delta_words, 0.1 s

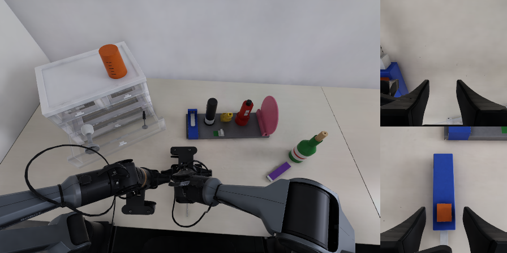R -8 650 223, 0 87 49, 100 -1 1, 51. L -137 600 170, 0 97 26, -100 0 0, 37. Camera 709, 1 85 53, 100 -1 0

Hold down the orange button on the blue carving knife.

R left 1 up 17 near 2 cw 1 open 1 L right 0 tipaway 0 close 2
